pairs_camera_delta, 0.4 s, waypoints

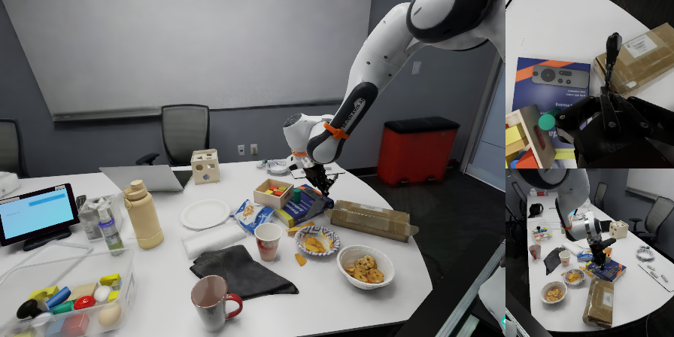R 285 95 967, 46 73 50, 52 24 -82, 7. Camera 630, -7 -90 -42

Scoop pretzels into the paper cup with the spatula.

position x=-2 y=+15 z=+2 rotation rx=-2.0 ry=-0.9 rz=+0.5 grip=-6
